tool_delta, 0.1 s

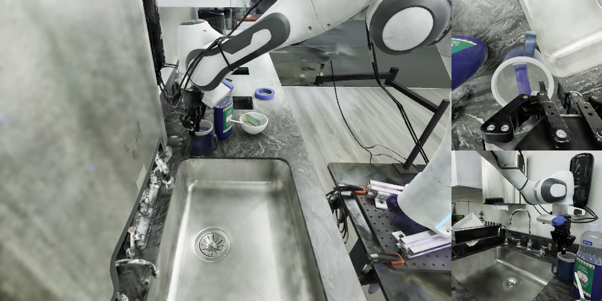R -110 477 719, -7 100 3, -44 0 -90, 23. Camera 736, 0 62 78, 100 0 0

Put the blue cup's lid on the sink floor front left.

R503500503500501500501
